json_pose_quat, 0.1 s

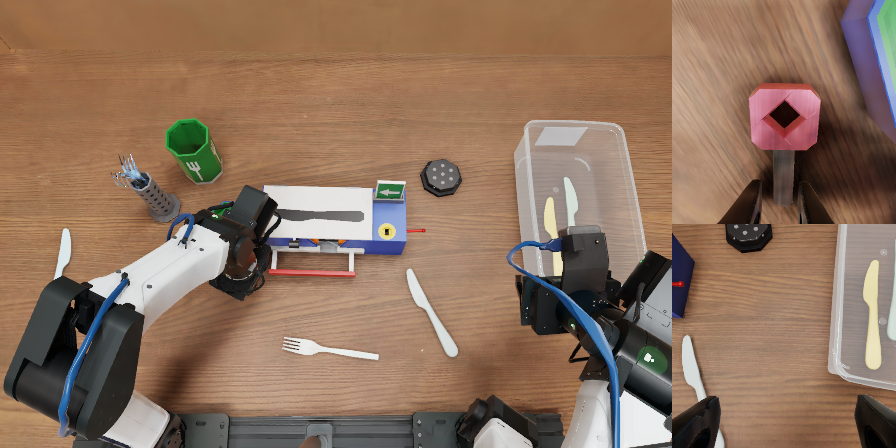R 209 -317 211, 57 5 -82, 8 -100 -1, 66. L 269 135 14, 3 3 -100, 89 -45 2, 19. Camera 53 -32 861, 35 1 -94, -1 -100 -1
{"right": {"position": [0.209, -0.317, 0.211], "rotation": [0.016, -0.953, -0.036, -0.299], "gripper": 0.066}, "left": {"position": [0.269, 0.135, 0.014], "rotation": [0.005, -0.851, -0.525, -0.023], "gripper": 0.019}}

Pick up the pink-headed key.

{"left": {"position": [0.269, 0.135, 0.012], "rotation": [0.004, -0.851, -0.525, -0.017], "gripper": 0.006}}
